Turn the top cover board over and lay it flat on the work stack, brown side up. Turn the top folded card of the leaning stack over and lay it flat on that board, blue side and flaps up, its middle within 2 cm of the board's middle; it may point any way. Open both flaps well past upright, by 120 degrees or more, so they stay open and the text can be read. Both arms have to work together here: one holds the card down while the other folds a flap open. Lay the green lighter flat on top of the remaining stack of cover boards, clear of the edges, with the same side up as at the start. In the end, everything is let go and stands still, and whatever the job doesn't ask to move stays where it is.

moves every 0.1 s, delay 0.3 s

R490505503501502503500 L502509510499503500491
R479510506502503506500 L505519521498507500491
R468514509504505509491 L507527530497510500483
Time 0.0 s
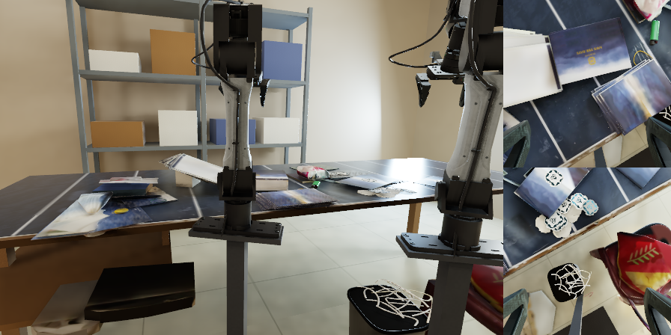C510 R627489454509588546598500480098 L493489480510588547598500480098

R462512511507507510491 L509530535497512500487
R462510512509510511495 L510527536499513500493
R473505511509510508500 L509517527501511499500
R474505513509511509494 L510516527501511499487
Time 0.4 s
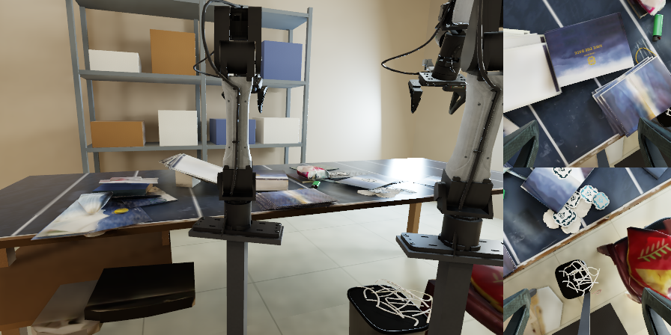C510 R618496455503590544598506480090 L493497486512590541597499475078

R472506515509511510494 L511518528500512499487
R465510516509511512500 L512523532499513499493
R474505514508510510500 L511518527500511499500
R474504515509511510493 L511514528501511498487
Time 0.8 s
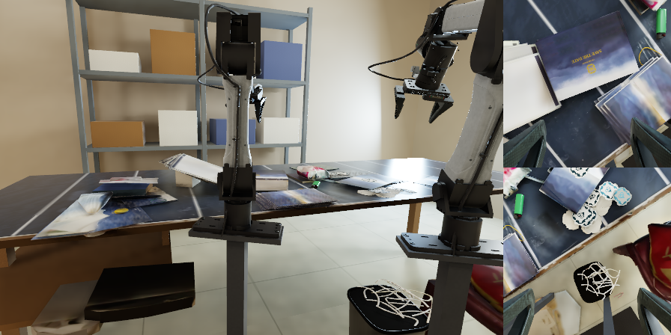C510 R609500457499588548596515475086 L494503493514591538595499468068

R471504517509511510493 L512511530502512498487
R464509516509511511500 L513515534502513498493
R473504515509510510500 L512514527501511498500
R475503516509511510494 L512515526500512498487
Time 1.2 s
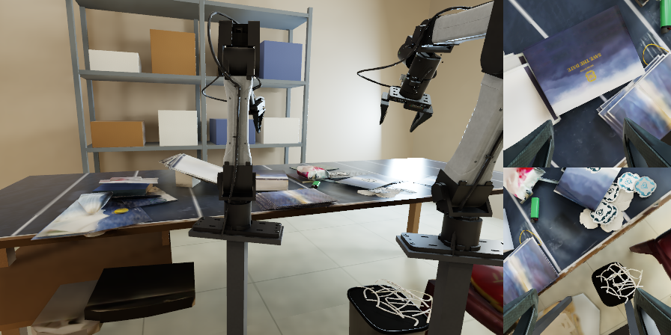C510 R597506460493586551592526469078 L496512502518593532591497458053

R472503517510512511494 L512514529501512498487
R465506518511511512500 L513517533500513498493
R472503515509510511500 L512516525500511498500
R474501517510511511493 L512517524499511498487
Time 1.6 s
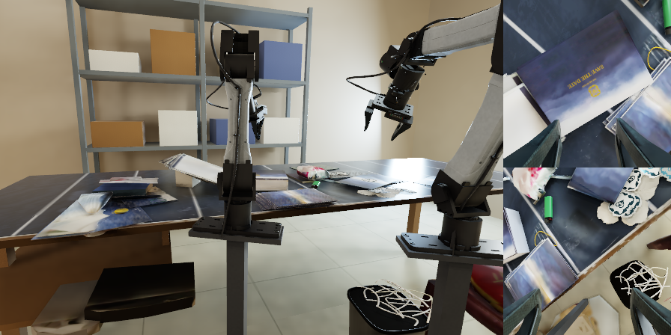C510 R588511462489584554588533465074 L498518509520594529587496451044

R471501520511512512493 L512517525499512498487
R463508519510511513500 L513519530498513498493
R472505517508510511500 L512518520497511498500
R472504519508511511494 L511521514496511498490
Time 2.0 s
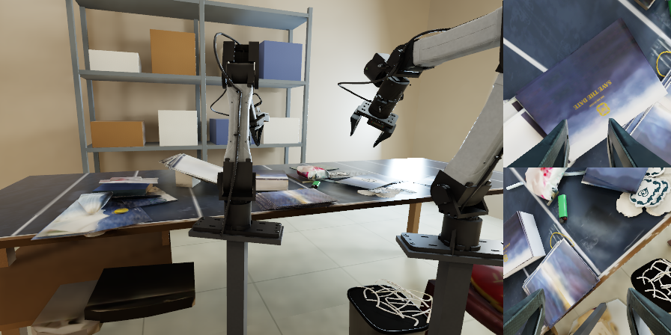C510 R577516465485579559581544462066 L500525519523594526582496443028

R470503521509511512494 L511520512495510498490
R463508520509511513500 L511521519496511498495
R471506517508509511500 L511519513496509497500
R472504518509510512493 L509522505496507497500
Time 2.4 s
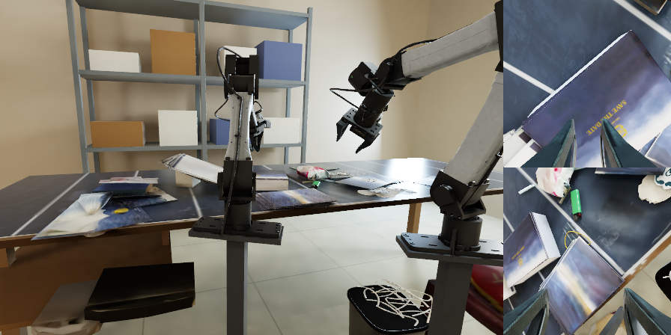C510 R568520467482576563575552459062 L501531526524594522577495437021

R469502519510511513493 L508521501496504497500
R461507520510511514500 L507522504498503497500
R470505516508509512500 L507522504498503497500
R471503518508510512494 L507524505497503497500
